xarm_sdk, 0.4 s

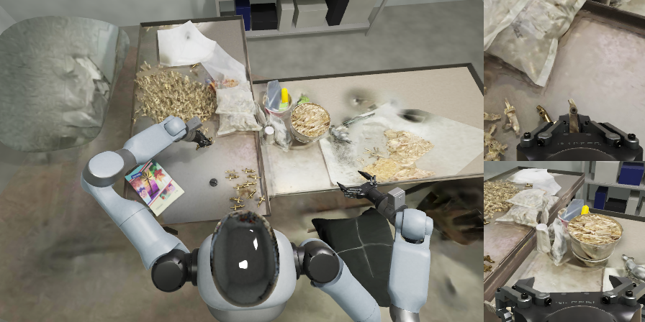R 305 -441 260, 75 33 -58, 41 -91 1, 103. L 582 149 80, 18 -38 -91, -91 -42 0, 13. Camera 17 -1 1219, 37 -1 -93, -5 -100 -1
right.set_servo_cartesian([304.5, -440.8, 259.9, 179.2, -54.6, 24.7])
right.set_gripper_position(850)
left.set_servo_cartesian([582.4, 149.2, 79.6, -179.8, -25.1, -65.4])
left.set_gripper_position(104)

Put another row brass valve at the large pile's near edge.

left.set_servo_cartesian([629.4, 241.0, 53.3, -179.6, -25.2, -46.7])
left.set_gripper_position(0)
